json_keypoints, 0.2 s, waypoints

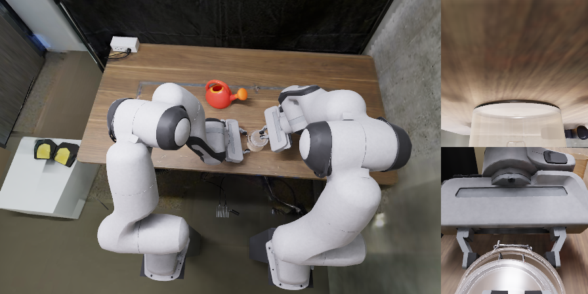R 454 -129 95, -12 76 -64, 99 16 0, 10. L 438 -61 43, 16 -89 -43, 99 17 1, 78. Camera -35 25 1100, 38 2 -92, 6 -100 0
{"right": {"points": [468.7, -220.2, 172.3, 439.2, -131.7, 95.3, 468.6, -127.0, 95.3]}, "left": {"points": [418.9, 45.3, 94.1, 485.8, -53.3, 43.3, 389.5, -69.5, 41.9]}}

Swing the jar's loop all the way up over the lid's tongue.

{"right": {"points": [463.8, -218.0, 164.0, 432.9, -130.2, 86.6, 464.2, -125.2, 86.3]}, "left": {"points": [423.8, 26.0, 89.9, 490.3, -72.8, 38.9, 394.0, -89.0, 38.3]}}
